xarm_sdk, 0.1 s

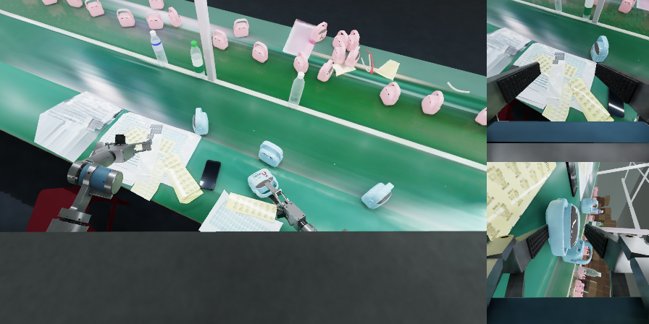R 439 -109 71, 79 51 -34, 29 19 94, 61. L 563 409 263, 72 2 -69, 2 -100 -1, 93. Base. Camera 55 0 1015, 48 0 -88, 0 -100 0
right.set_servo_cartesian([439.1, -109.1, 71.1, 110.2, 0.1, 122.8])
right.set_gripper_position(557)
left.set_servo_cartesian([563.3, 408.8, 263.0, -179.3, -46.4, 0.9])
left.set_gripper_position(848)
base.move(0.0, 0.0, 0.0)

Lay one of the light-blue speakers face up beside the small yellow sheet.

right.set_servo_cartesian([438.2, -107.3, 71.9, 110.1, 0.0, 122.9])
right.set_gripper_position(833)
left.set_servo_cartesian([563.2, 408.8, 263.1, -179.3, -46.3, 1.0])
base.move(-0.1, 0.0, 0.0)
